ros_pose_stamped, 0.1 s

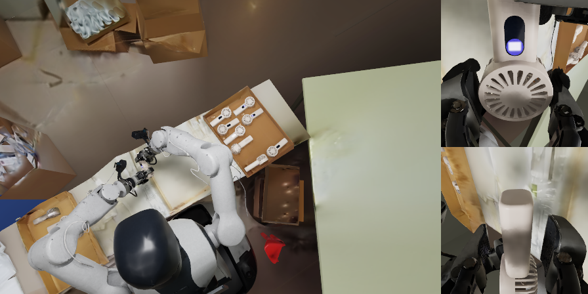R 483 3 182, 6 71 -70, 0 -70 -71, 54. L 403 -2 181, 20 -68 -71, 6 -71 70, 63. Camera 102 -268 1490, 19 -9 -98, -47 -88 -1
right_pose: {position: {x: 0.4825, y: 0.0030, z: 0.1825}, orientation: {x: -0.922, y: 0.011, z: -0.028, w: 0.386}}
right_gripper: {position: 0.0542}
left_pose: {position: {x: 0.4029, y: -0.0018, z: 0.1806}, orientation: {x: 0.921, y: 0.069, z: 0.083, w: 0.375}}
left_gripper: {position: 0.0629}

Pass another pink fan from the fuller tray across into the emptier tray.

right_pose: {position: {x: 0.4818, y: -0.0079, z: 0.1927}, orientation: {x: -0.922, y: 0.012, z: -0.029, w: 0.387}}
right_gripper: {position: 0.0547}
left_pose: {position: {x: 0.4028, y: -0.0018, z: 0.1805}, orientation: {x: 0.921, y: 0.069, z: 0.083, w: 0.375}}
left_gripper: {position: 0.0221}
